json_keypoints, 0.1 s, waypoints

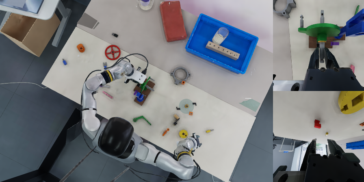R 167 -387 66, 39 -49 -78, 80 60 1, 30. L 327 40 80, -5 -48 -88, -99 13 -2, 12. Camera 49 -72 1468, 16 7 -98, 40 -91 0
{"right": {"points": [120.4, -327.7, 159.0, 146.9, -402.0, 65.2, 186.6, -372.0, 65.8]}, "left": {"points": [332.6, 97.4, 185.6, 311.1, 42.2, 80.0, 342.9, 38.2, 80.5]}}

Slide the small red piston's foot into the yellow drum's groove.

{"right": {"points": [106.2, -335.2, 158.7, 142.2, -405.4, 65.0, 177.3, -370.4, 65.4]}, "left": {"points": [333.5, 97.7, 185.2, 317.6, 41.7, 79.8, 337.4, 39.1, 80.1]}}
